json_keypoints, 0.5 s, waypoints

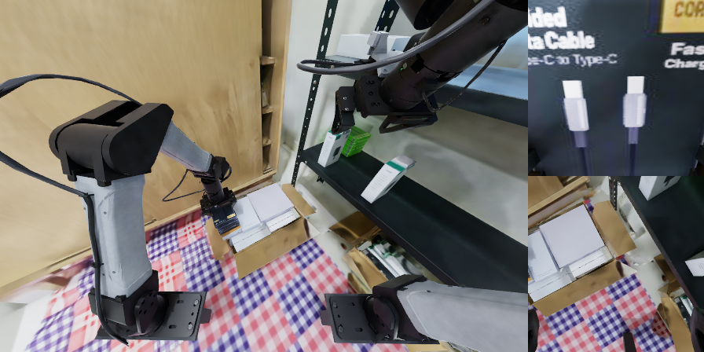R 275 -191 715, 49 1 -87, 3 -100 0, 98. L 325 186 314, -2 0 -100, 46 -89 -1, 84. Camera -6 0 863, 69 1 -72, 1 -100 0
{"right": {"points": [215.7, -192.8, 819.4, 273.3, -132.3, 715.0, 276.3, -250.4, 715.1]}, "left": {"points": [327.8, 185.8, 434.2, 349.3, 139.5, 313.8, 301.2, 231.9, 314.6]}}

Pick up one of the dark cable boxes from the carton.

{"right": {"points": [222.7, -188.9, 812.2, 278.3, -143.6, 708.2, 281.5, -222.2, 705.5]}, "left": {"points": [327.7, 186.5, 448.0, 345.6, 147.8, 327.9, 306.6, 224.5, 328.2]}}
